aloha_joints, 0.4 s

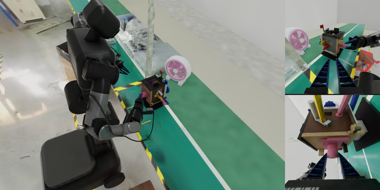R joints 21 -33 19 -92 29 -49 40, 259 -95 133, 64 77 1, 0 1 -100, 36. L joints -17 87 -79 -132 -113 33 -60, 236 111 201, 55 -79 -27, -81 -58 2, 18. Camera -130 -892 1081, 31 62 -73, 90 -43 1
[-0.293, 1.517, -1.386, -2.297, -1.969, 0.569, -1.044, 0.18, 0.358, -0.567, 0.332, -1.613, 0.514, -0.847, 0.696, 0.36]

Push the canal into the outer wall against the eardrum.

[-0.292, 1.516, -1.389, -2.293, -1.972, 0.568, -1.047, 0.19, 0.336, -0.546, 0.334, -1.556, 0.513, -0.875, 0.677, 0.00]
